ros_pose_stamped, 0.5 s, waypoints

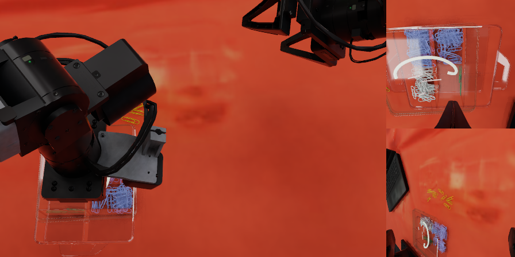R 365 -138 191, 25 72 -64, 8 -68 -73, 97. L 168 110 143, -1 1 -100, -100 0 1, 0. Camera 3 -8 712, 38 -3 -92, -1 -100 3
right_pose: {position: {x: 0.3650, y: -0.1382, z: 0.1907}, orientation: {x: -0.906, y: 0.014, z: -0.134, w: 0.401}}
right_gripper: {position: 0.0972}
left_pose: {position: {x: 0.1685, y: 0.1095, z: 0.1427}, orientation: {x: -0.708, y: 0.707, z: 0.007, w: 0.002}}
left_gripper: {position: 0.0000}

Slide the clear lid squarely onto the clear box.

right_pose: {position: {x: 0.3651, y: -0.1382, z: 0.1907}, orientation: {x: -0.906, y: 0.013, z: -0.134, w: 0.401}}
right_gripper: {position: 0.0976}
left_pose: {position: {x: 0.3033, y: 0.1374, z: 0.1135}, orientation: {x: -0.713, y: 0.701, z: 0.008, w: -0.001}}
